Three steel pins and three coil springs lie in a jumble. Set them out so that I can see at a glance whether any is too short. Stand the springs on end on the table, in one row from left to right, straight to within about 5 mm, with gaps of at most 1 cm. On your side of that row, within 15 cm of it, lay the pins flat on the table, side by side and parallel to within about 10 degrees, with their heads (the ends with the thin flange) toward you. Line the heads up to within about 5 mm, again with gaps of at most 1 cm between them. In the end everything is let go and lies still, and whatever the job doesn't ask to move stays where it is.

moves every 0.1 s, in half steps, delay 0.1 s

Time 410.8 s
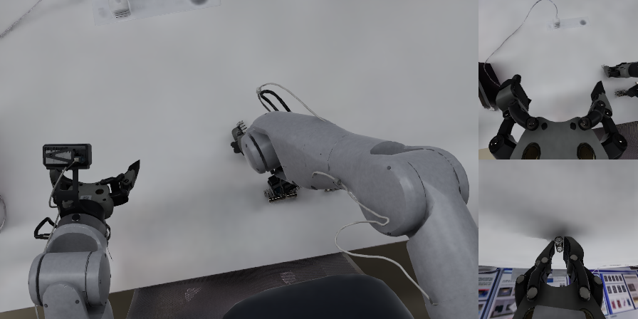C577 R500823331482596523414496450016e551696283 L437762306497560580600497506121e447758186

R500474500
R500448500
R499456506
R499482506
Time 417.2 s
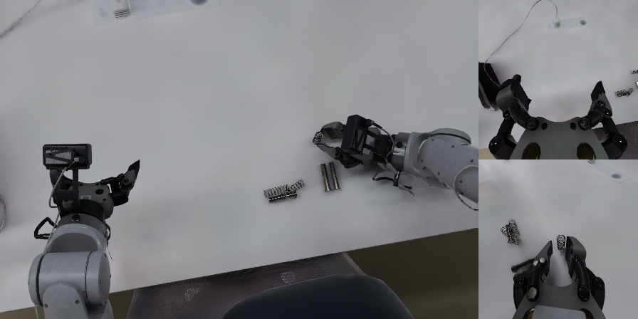C577 R532807332410532530531498595025e607718273 L437762306497560580600497506121e447758186

R514456488496484475500
R489444490496480473509
R482448483496480473509
R475458474498480471506e516444500
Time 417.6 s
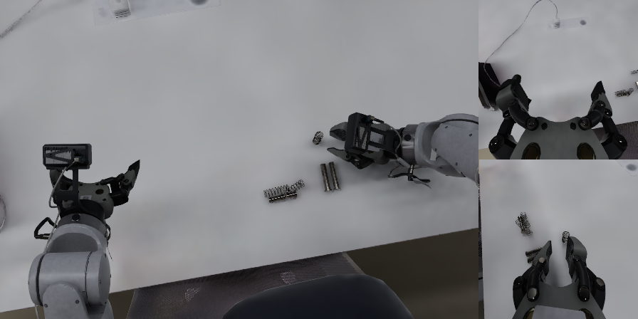C577 R534802328414548518520497598030e613706273 L437762306497560580600497506121e447758186

R472462472500480472500e510452501
R466466469500480472500
R464470468500480472500
R463478462500478472500
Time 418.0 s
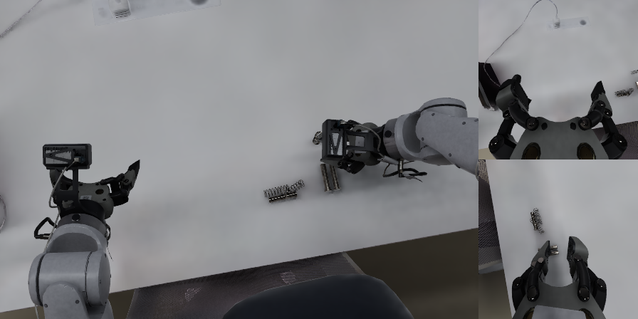C577 R529798320426567506505496600033e614696274 L437762306497560580600497506121e447758186

R463484462502478472500
R463488462502478470500
R461492462504478470500
R461498462506476471500e450480523
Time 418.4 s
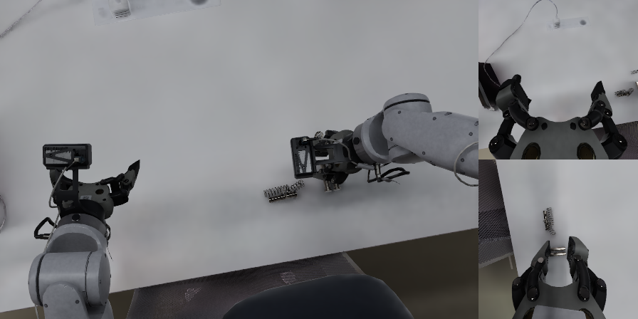C577 R523797312442582497490496599033e607689278 L437762306497560580600497506121e447758186

R461504460506476471500e446486522
R461510464506478473500
R464516467506480475500
R477512478505486482500
